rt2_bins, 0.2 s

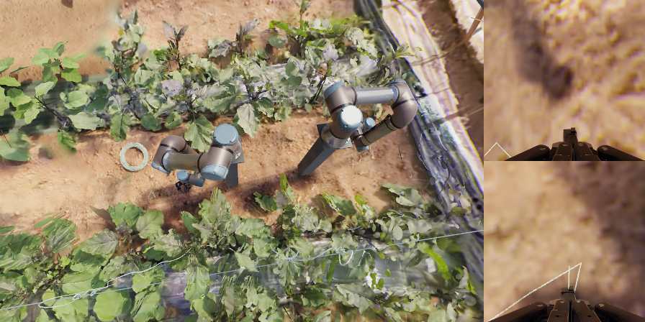R -2 -646 93, 4 -1 -100, 97 -25 4, 1. L -176 661 207, -1 -14 -99, -100 4 0, 0. Camera 475 -292 2102, -30 4 -95, 14 99 0

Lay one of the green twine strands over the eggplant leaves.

0 128 128 127 128 128 128 255 128 128 128 128 128 128 254
